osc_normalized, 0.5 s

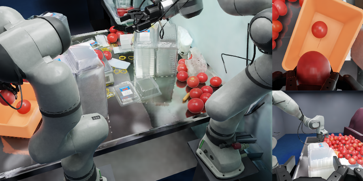R 403 9 494, 0 98 -21, 100 0 -1, 88. L 427 559 203, 1 -1 -100, -8 -100 1, 64. Camera -538 251 1007, 70 -22 -68, -31 -95 0

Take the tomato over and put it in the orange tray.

[0.000, 0.000, 0.000, 0.000, 0.000, 0.000, -1.00, 0.015, 0.026, -0.097, 0.025, 0.012, -0.001, 0.46]
